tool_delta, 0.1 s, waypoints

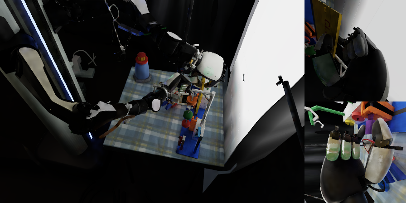R 181 741 594, 58 81 -1, -27 19 -94, 18, tips 50 99 67, 58 64 77, 27 85 -4, 45 78 -12, 57 81 -32. L 203 603 539, 0 94 -34, 98 -6 -18, 6, tips 38 -89 70, 39 -60 75, 18 -76 6, 34 -76 -8, 48 -75 -21. Camera 815, 0 79 61, 100 0 0

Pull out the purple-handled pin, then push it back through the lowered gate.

R488500492500500500485r500500500 L502500506500500500494t500500500i500500500
